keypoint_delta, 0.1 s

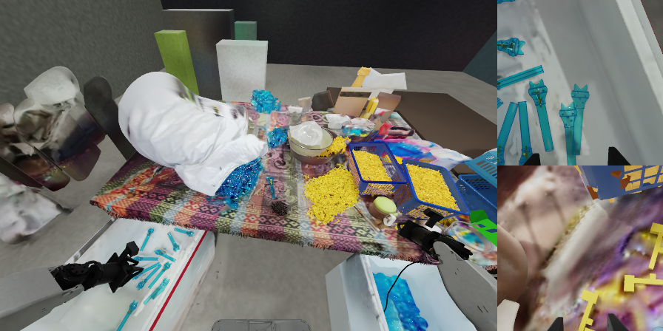R 637 677 298, 25 70 67, 84 19 -51, 22. L -423 726 162, 31 88 35, 75 0 -66, 35. Base. Camera 715, 0 72 69, 100 0 0

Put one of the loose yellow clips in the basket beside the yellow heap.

R500507501503501497495500502 L501494500503501497496501503 B500500500
